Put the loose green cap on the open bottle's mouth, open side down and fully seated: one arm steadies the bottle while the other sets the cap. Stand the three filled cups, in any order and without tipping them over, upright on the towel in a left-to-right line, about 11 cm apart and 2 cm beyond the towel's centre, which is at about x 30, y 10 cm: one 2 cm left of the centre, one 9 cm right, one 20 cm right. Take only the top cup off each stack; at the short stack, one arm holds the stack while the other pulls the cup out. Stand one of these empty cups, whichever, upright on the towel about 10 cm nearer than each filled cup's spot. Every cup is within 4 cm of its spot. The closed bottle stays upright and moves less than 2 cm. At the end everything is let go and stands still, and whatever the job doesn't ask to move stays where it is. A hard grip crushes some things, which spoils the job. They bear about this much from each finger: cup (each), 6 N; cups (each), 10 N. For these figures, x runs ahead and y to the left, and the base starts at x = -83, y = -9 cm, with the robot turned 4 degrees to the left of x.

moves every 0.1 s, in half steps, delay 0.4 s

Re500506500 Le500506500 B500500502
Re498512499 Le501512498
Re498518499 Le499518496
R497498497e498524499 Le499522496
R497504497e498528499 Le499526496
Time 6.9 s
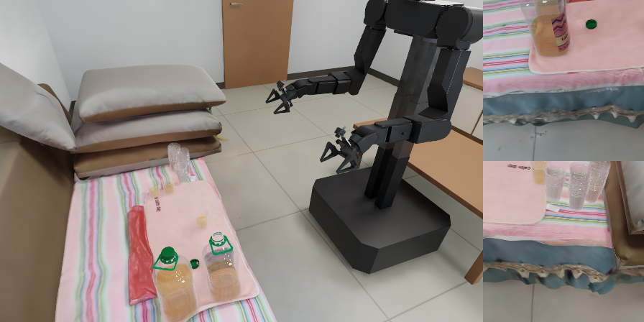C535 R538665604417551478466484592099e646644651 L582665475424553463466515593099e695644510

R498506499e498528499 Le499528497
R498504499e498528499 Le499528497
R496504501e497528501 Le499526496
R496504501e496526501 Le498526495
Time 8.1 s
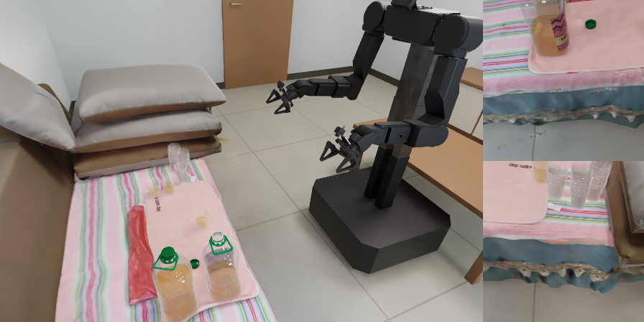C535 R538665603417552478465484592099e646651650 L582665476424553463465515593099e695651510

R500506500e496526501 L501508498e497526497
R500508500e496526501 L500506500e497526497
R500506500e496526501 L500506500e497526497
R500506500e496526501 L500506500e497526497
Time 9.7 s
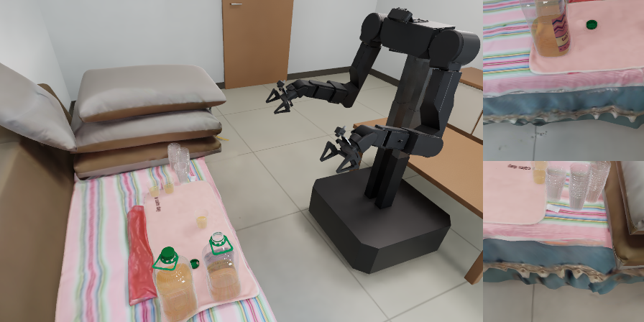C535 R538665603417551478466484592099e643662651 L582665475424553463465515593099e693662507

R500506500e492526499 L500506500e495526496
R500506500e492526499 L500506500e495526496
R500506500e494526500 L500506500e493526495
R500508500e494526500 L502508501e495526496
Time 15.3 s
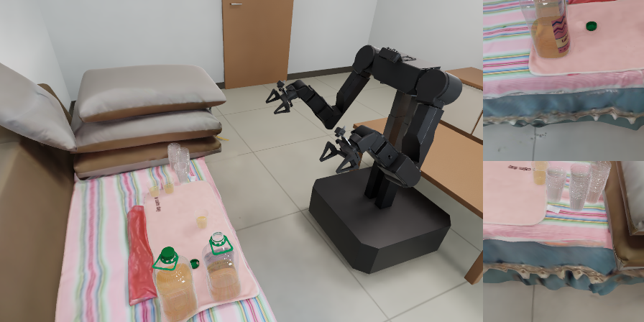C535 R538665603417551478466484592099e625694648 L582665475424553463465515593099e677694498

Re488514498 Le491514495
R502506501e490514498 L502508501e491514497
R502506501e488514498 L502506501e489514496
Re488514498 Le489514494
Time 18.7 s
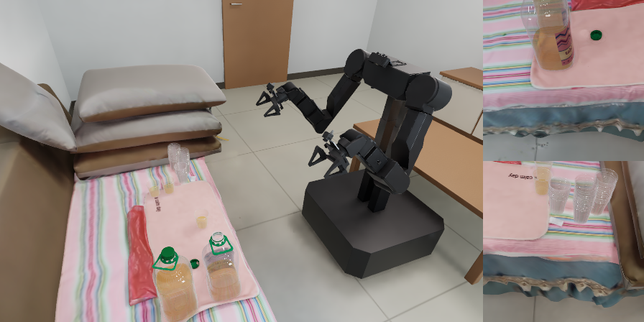C535 R524665595417551478465484592099e610696640 L569665467424553463465515592099e662696490

B520505500
B520505501
B520505501
B521505501
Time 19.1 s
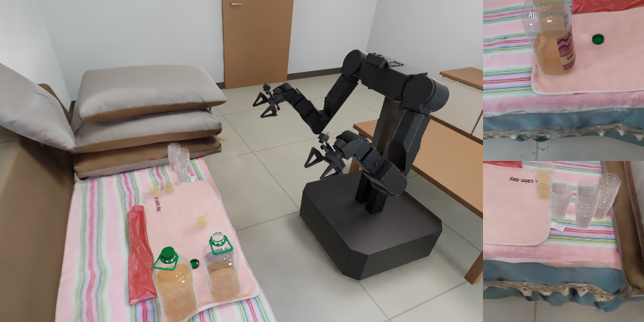C535 R521665593417551478465484592099e606696638 L566665465424553463465515592099e659696487

B521505501
B521505501
B520505501
B520505501
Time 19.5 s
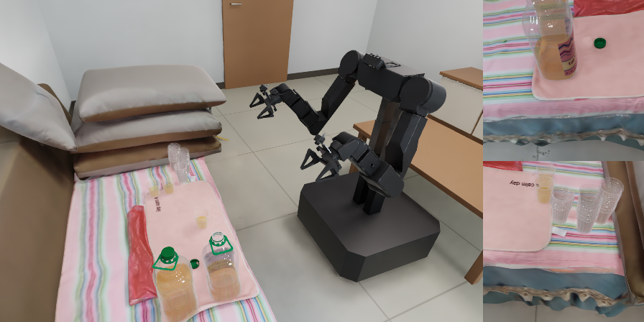C535 R517665590417551478465484592099e602696635 L562665462424553463465515592099e655696485

B520505501
B520505501
B520505501
B520505501
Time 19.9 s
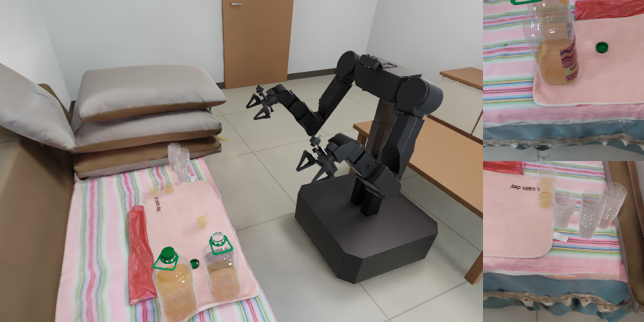C535 R512665587417551478465484592099e597696632 L558665459424553462465515592099e650696482

B520505501
B520505501
B521505501
B521505500
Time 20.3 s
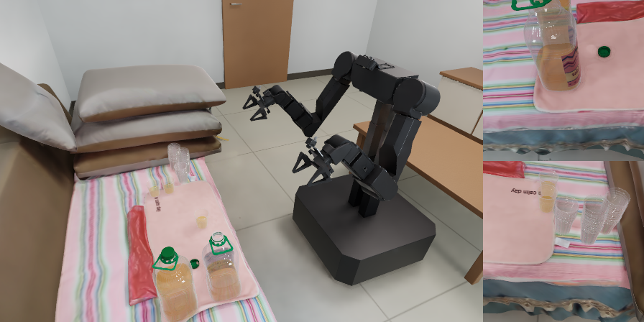C535 R507665584417551477465484592099e592696629 L553665456424553462465515592099e646696479

B521505501
B520505501
B520505501
B520505501
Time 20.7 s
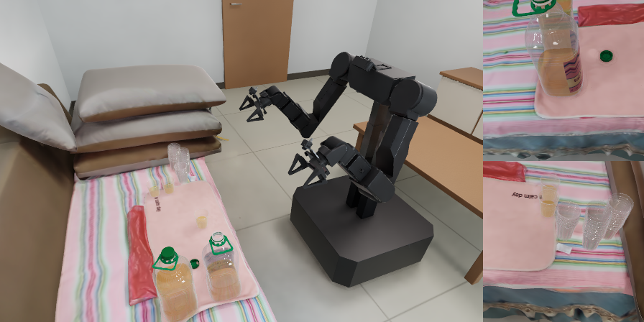C535 R503665581417551477465484592099e588696627 L549665454424553462464515592099e642696476

B520505501
B520505501
B520505501
B520505501
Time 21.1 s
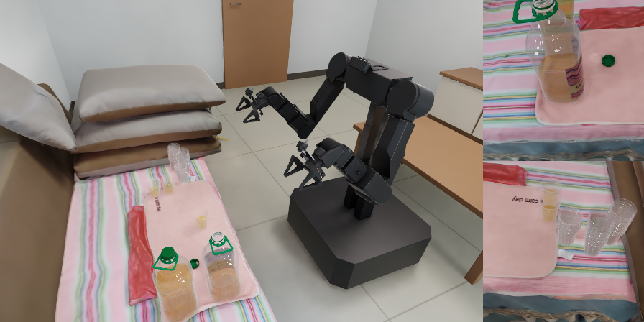C535 R499665579417551477465484592099e584696624 L545665451424553462464515592099e638696474

B520505501
B521505501
B521505501
B521505501
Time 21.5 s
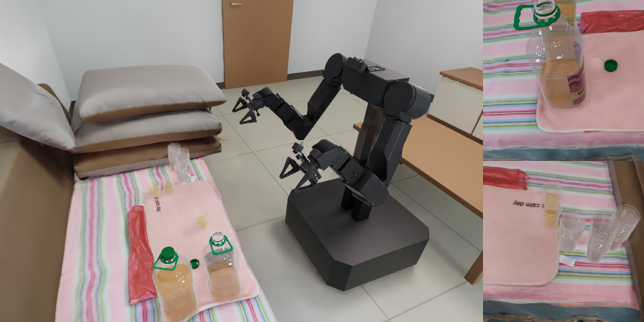C535 R495665576417551477464484592099e580696621 L541665448424553462464515592099e633696471

B520505500
B520505501
B520505501
B520505501
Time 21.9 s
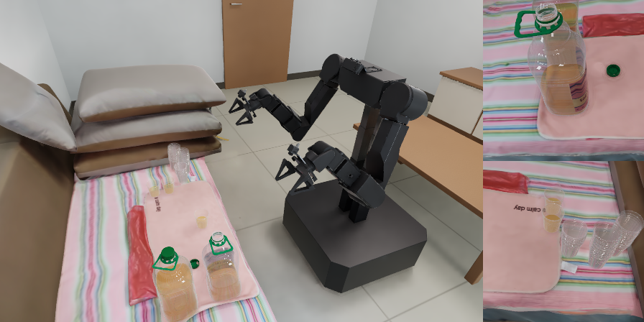C535 R490665573417551477464484592099e575696619 L537665445424553462464515592099e629696469

B520505501
B520505501
B520505501
B520505501
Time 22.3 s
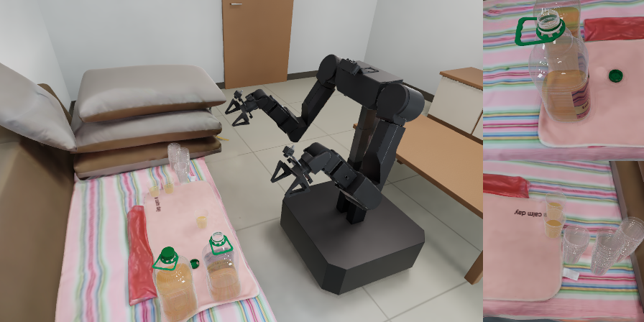C535 R486665570417551477464484592099e571696616 L533665443424553462464515592099e625696466

B521505501
B521505501
B521505501
B520505501
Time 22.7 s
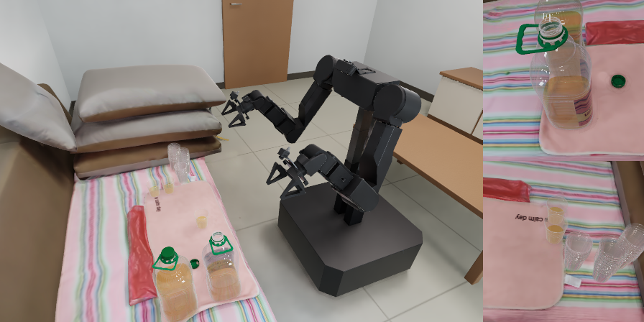C535 R483665568417551477464484592099e567696613 L529665440424553462464515592099e622696464

B520505501
B520505501
B520505501
B520505501
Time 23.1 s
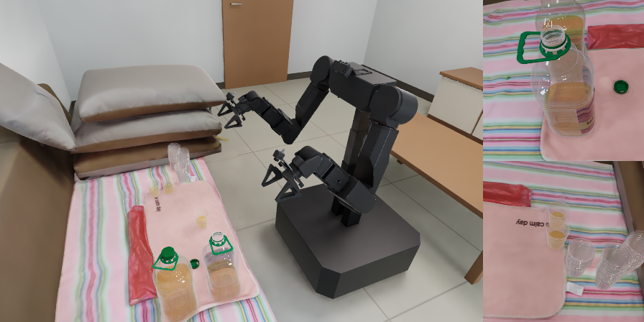C535 R478665564417551477464484592099e562696610 L525665437424553462464515592099e617696461

B520505501
B520505501
B520505501
B521505501
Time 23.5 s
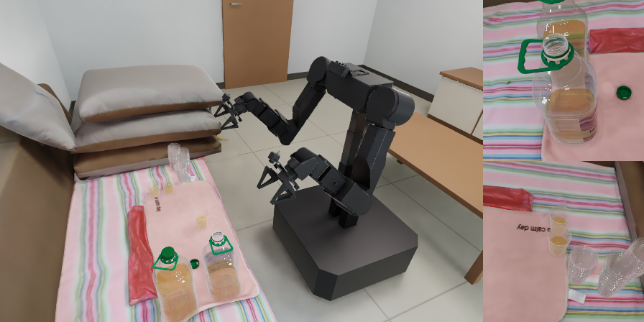C535 R474665562417551477464484592099e558696608 L521665434424553461463515592099e613696458

B521505501
B521505500
B521505501
B520505501
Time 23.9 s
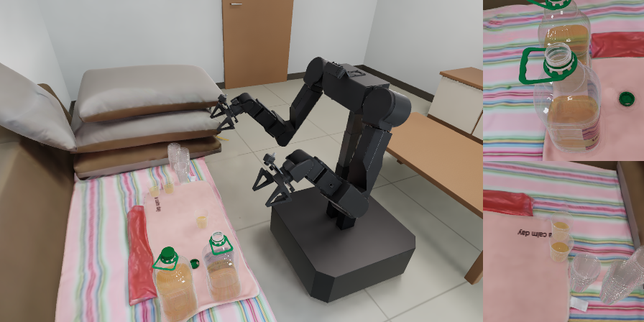C535 R469665559417551476464484592099e554696605 L517665431425553461463515592099e609696455

B520504501
B520504501
B520505501
B520505501
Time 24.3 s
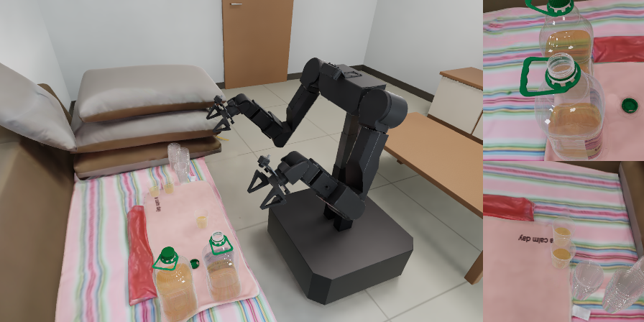C535 R466665556418551476464484592099e550696602 L513665429425553461463515592099e605696453

B520505501
B520505501
B520505501
B520505501
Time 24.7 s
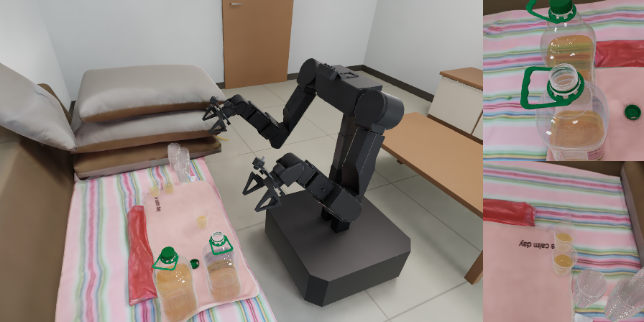C535 R461665553418551476463484592099e545696600 L508665426425553461463515592099e601696450

B521505501
B521505501
B521505501
B520505501
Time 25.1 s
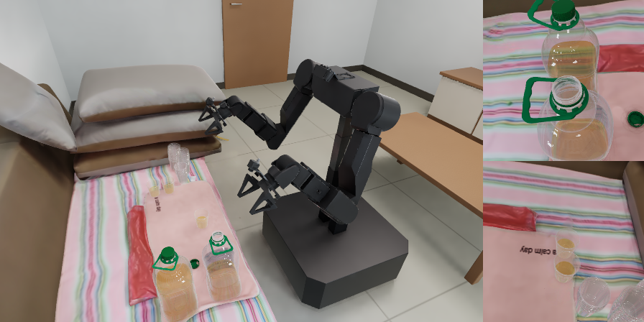C535 R457665550418551476463484592099e541696597 L505665423425553461463515592099e597696447

B520505501
B520505501
B520505501
B520505500
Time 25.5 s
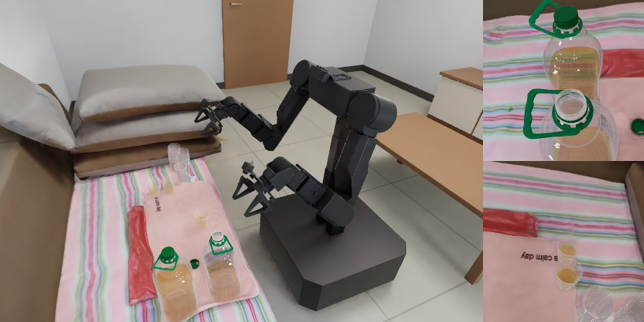C535 R452665547418551476463484592099e537696594 L500665420425553461463515592099e593696445

B520505501
B520505501
B520505501
B521505501
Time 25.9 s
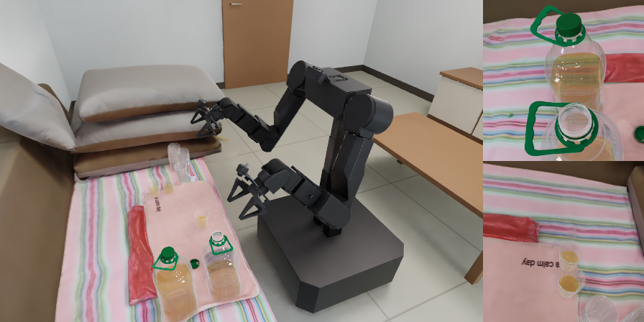C535 R448665544418551476463484591099e532696591 L496665417425553461463515592099e589696442

B521505501
B521505501
B520505501
B520505501
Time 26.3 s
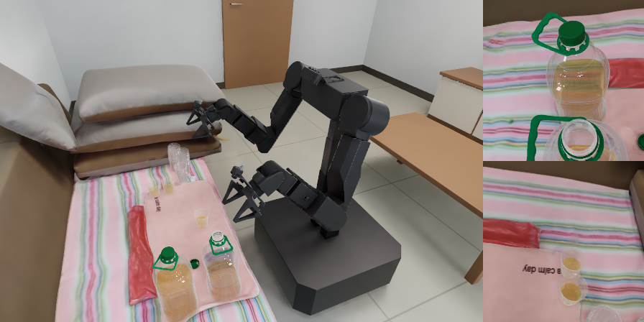C535 R444665542418551476463484591099e528696588 L492665415425553461463515592099e585696439

B520505501
B520505501
B520505501
B520505501
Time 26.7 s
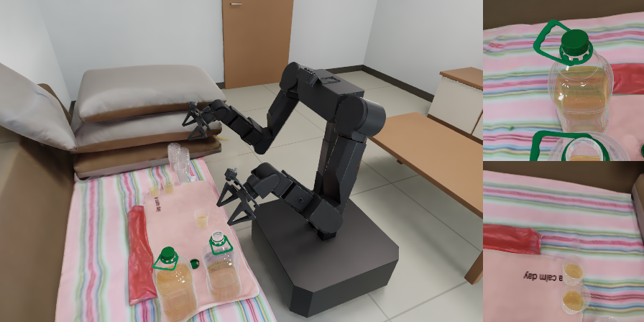C535 R440665539418551476463484591099e524696586 L488665412425553461463515592099e581696437

B520505501
B520505501
B521505501
B521505501
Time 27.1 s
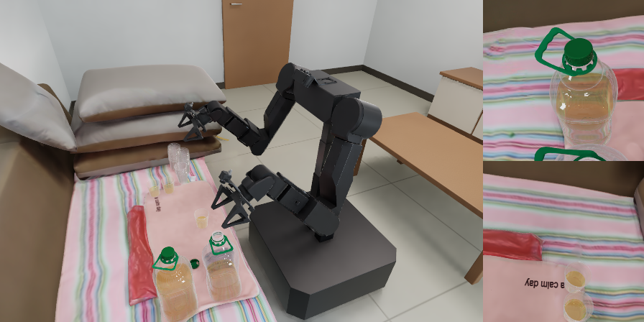C535 R436665536418551476463484591099e520696583 L484665409425553461462515591099e577696434

B521505501
B521505501
B520505501
B520505501
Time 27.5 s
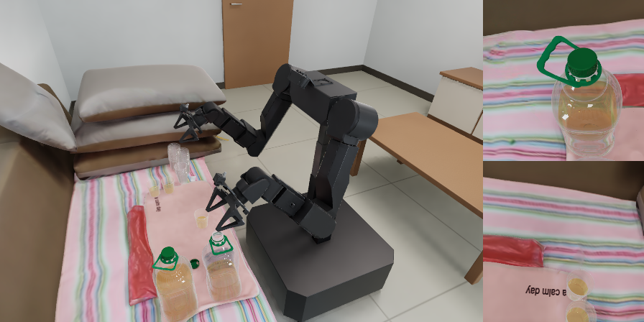C535 R432665533418551475463484591099e515696580 L480665406425553460462515591099e573696431

B520505501
B520505501
B520504500
B520504501
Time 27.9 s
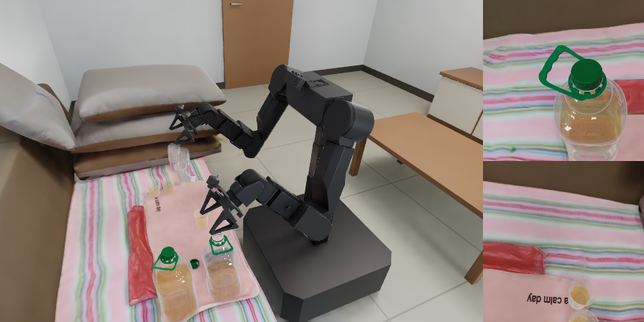C535 R428665530418551475462484591099e512696578 L477665404425553460462515591099e569696429

B520505501
B520505501
B520505501
B521505501
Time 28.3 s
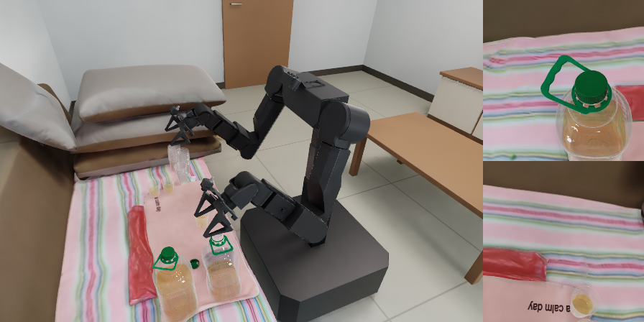C535 R423665527418551475462484591099e507696574 L472665400425553460462515591099e564696426

B521505501
B516504500
B511503500
B506502500
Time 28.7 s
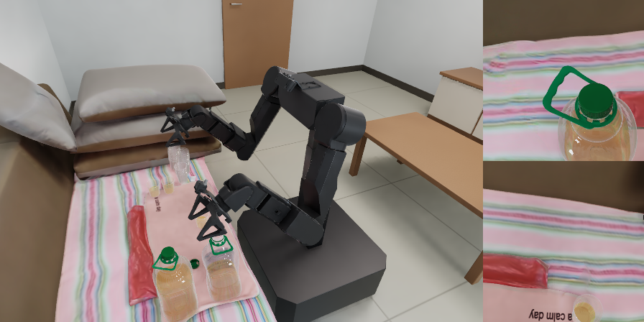C535 R419665524418551475462484591099e503696572 L468665398425553460462515591099e561696423

hold
hold
hold
hold
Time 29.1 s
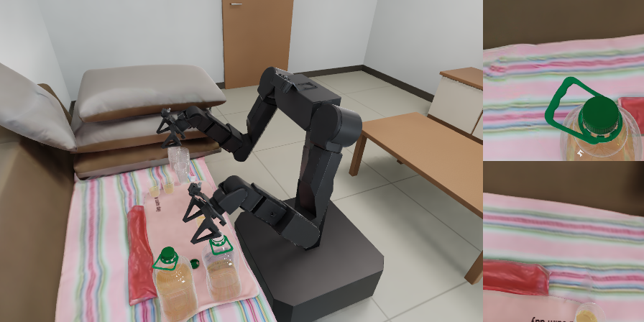C535 R416665522418551475462484591099e499696570 L465665395425553460462515591099e557696421

R516518504486488503500 L492512520503500499500
R530532506474478505500 L484522541504500500500
R546562531473478502500 L471534572509502499490
R551570534471474501500 L459546602514506497490
R549564538472474504500 L457556614517508496488
R546562534471474503500 L457556610515506495494
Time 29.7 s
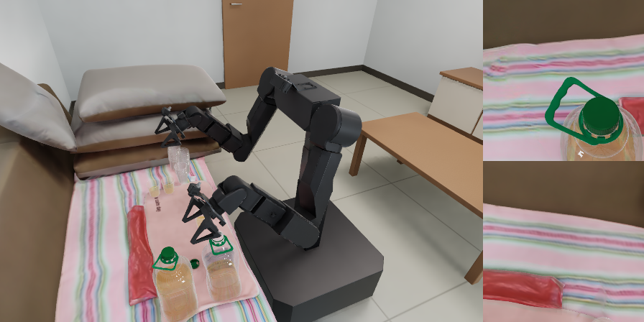C535 R417664519419546464455491589099e502697571 L465665395426553459461515591099e556696422

R541570532472474499500 L461566605515504495489
R536576528472474499500 L461570605517506496493
R532574522472474499500 L472586594518504492489e506518559
R530576517471474497500 L478594584516502492493e511514546
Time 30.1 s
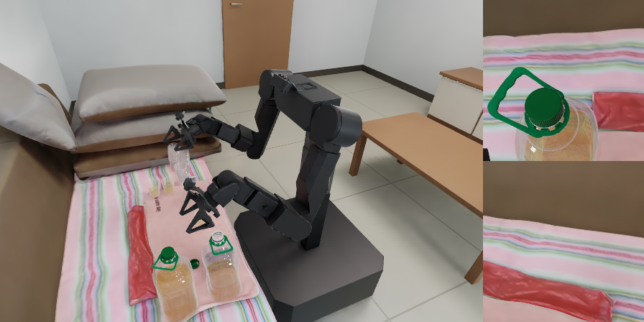C535 R427671520428527436435508576099e519700582 L459671410426556463461510592085e552699432

R527574507471472497500 L487606568513494484493
R526576500471472497500 L495616560515486478500
R527580481469470496489 L497618555517486481500e505508541
R526578468469468496489 L506620539515486480500e510506517
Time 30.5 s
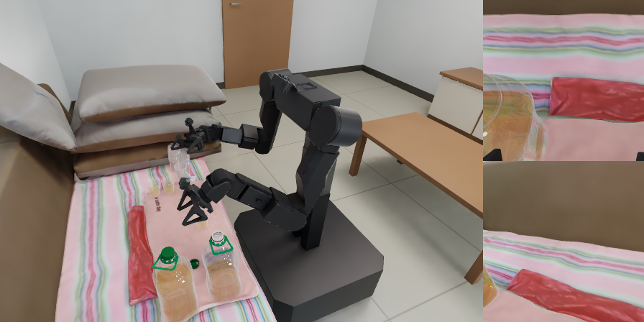C535 R435678521442507419421519558099e529698591 L453681425426559469462502593073e551702444

R517570449468470498483 L513624521509488478495
R511562435464470498490 L520626508511486479495
R512560418460470497484 L521628513514486477495e509506506
R503552419459472494490e418508410 L518624518515484480500e499502502
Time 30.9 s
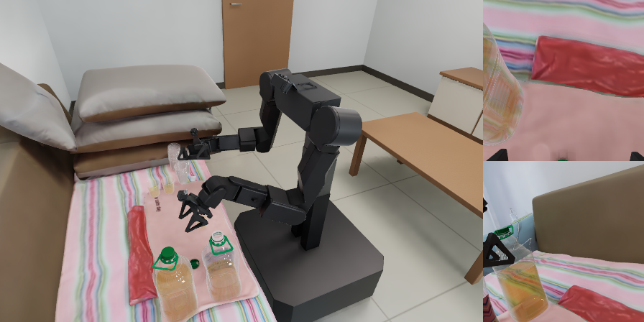C535 R444689519466481408408527529091e528698591 L452702435436569467453498588066e552704452

R488528435460482492488e399476477 L515618517508490480500
R512536444480474503494 L519618512510488480500
R507532477497482503500 L517598511511488483500
R506526491507492499500 L511580522512490486500e481498499
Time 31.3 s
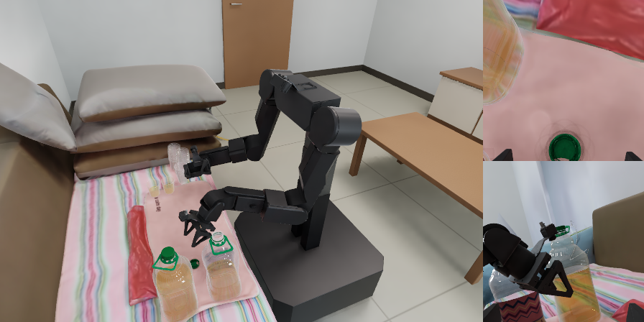C535 R449699507489458410404526500069e516700578 L455724436448578466443498582060e554704453

R502514505 L498540525509496495500e483498495
R501512507e493494517 L490510513
R501510507e491494516 L494498500
R508522507507496499500 L494496498
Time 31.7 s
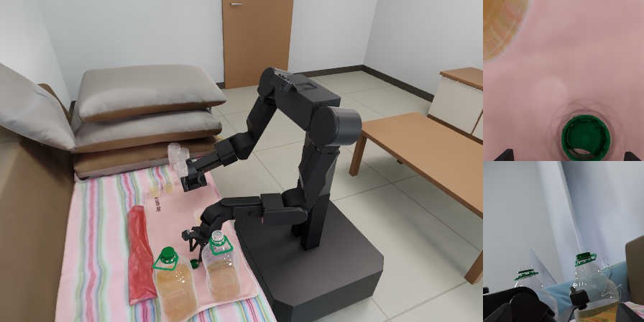C535 R449702497500443418404524484060e500696573 L459742434460584465437502577060e554704454

R499508508 L492496499
R500506500 L494498498
R502504501
hold
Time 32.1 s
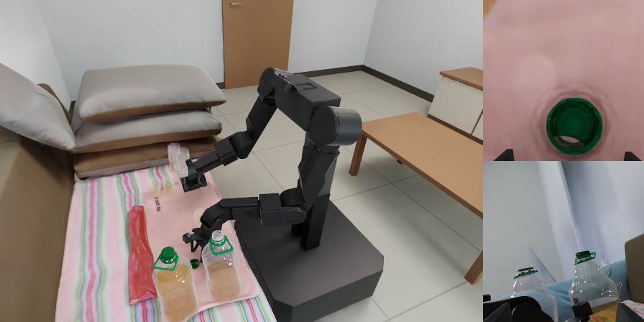C535 R449702497500444417404524484060e499695575 L459748438463587468435500576060e552704454

R501504503
hold
hold
hold
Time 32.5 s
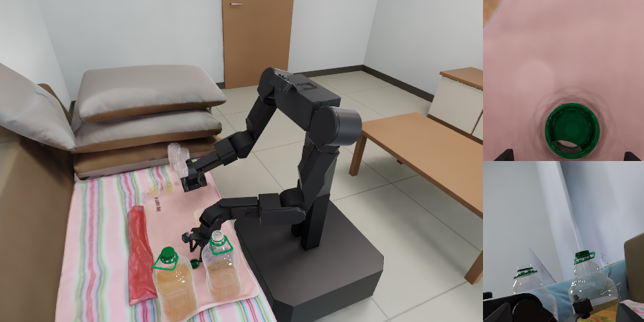C535 R449703497499444417405525484060e499695575 L459747438462587468435500576060e552704453

hold
L496518500
L492532499
L495534502
L497532503504498495500e484496481
L492526503e484494476
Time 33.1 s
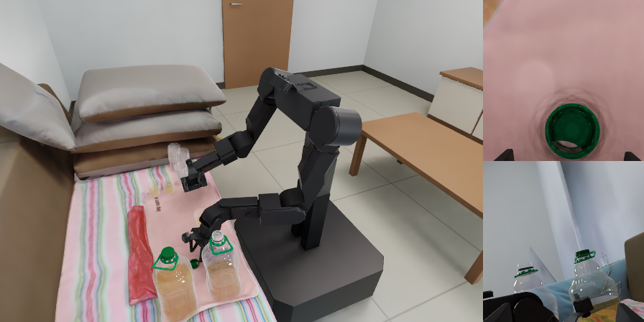C535 R449703497499444417405525484060e499694575 L459747438462587468435500576060e552704453

L491522496
L502520490
L506524491
L501524492
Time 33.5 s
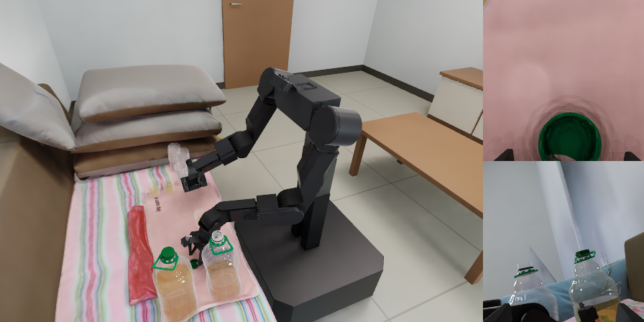C535 R449703497499444417405525484060e499694575 L456751438462587468434499576060e550703452

L499524491e489496474
L499522491e488494471
L499512487
L503510493
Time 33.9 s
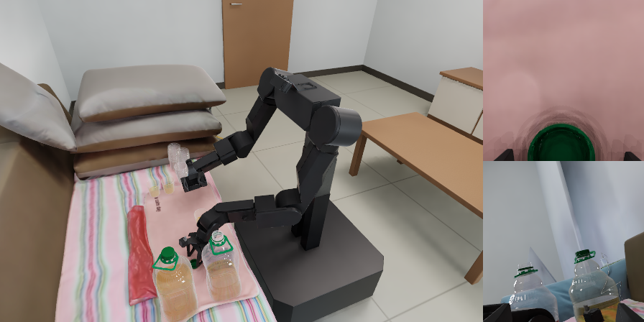C535 R449703497499444417405525484060e499694575 L455753437462586467435500576060e548702450

L504510500
L504508500
L504508500
L504508500
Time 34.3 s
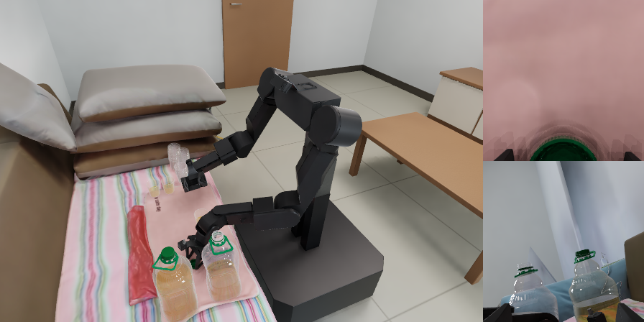C535 R449703497499444417405525484060e499695575 L454755436462586467435500576060e546701448

L503508499
L503506497
L503504499
hold
hold
